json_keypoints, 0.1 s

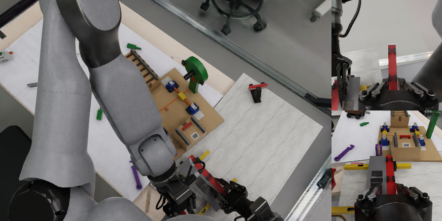R 294 13 53, 11 76 -64, 99 -15 0, 30. L 151 -5 106, -16 -57 -81, -97 22 4, 19. Camera 91 35 1016, 29 24 -93, 64 -77 0
{"right": {"points": [280.7, -78.3, 130.0, 269.9, 16.6, 53.2, 318.9, 9.3, 53.3]}, "left": {"points": [170.7, 62.9, 202.6, 132.5, -0.8, 106.3, 170.5, -9.4, 104.8]}}

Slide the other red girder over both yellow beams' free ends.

{"right": {"points": [280.4, -78.1, 130.0, 274.8, 16.0, 53.2, 313.5, 10.2, 53.3]}, "left": {"points": [161.4, 81.4, 186.1, 137.9, 28.0, 80.8, 157.6, 24.4, 80.2]}}
